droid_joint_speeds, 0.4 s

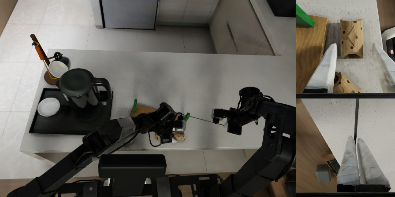R joints -18 108 -59 32 0 -93, 288 -428 110, 13 -3 -99, 96 -26 14, 3. L joints -59 157 -116 11 -24 29, 263 -207 36, -6 -69 -72, -100 9 0, 47. Camera -5 -3 871, 48 -9 -87, -2 -100 9

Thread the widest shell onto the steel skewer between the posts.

[0.00, 0.00, 0.00, 0.00, 0.00, 0.00, 1.00, -0.02, 0.13, -0.19, 0.05, 0.01, -0.04, 0.50]
